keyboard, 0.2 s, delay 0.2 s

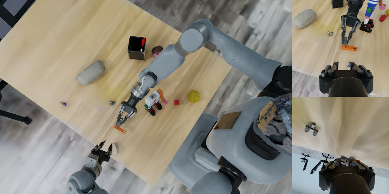R -158 1311 162, -52 49 -70, 85 22 -48, 20. L -206 1268 56, 20 79 58, 94 1 -33, 35. Camera 1356, -1 97 22, 100 1 0

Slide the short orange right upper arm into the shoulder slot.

R> f5 s1 x20
